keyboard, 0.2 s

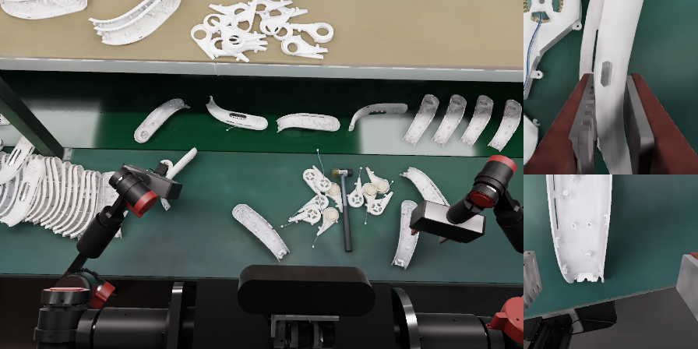R 445 1075 277, 1 100 0, 96 -1 -28, 66. L -257 1143 440, 13 94 32, 93 0 -37, 11. Camera 1202, 1 92 38, 100 -1 0

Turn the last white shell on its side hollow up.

R> x1 L> a1 r23 w1 x11
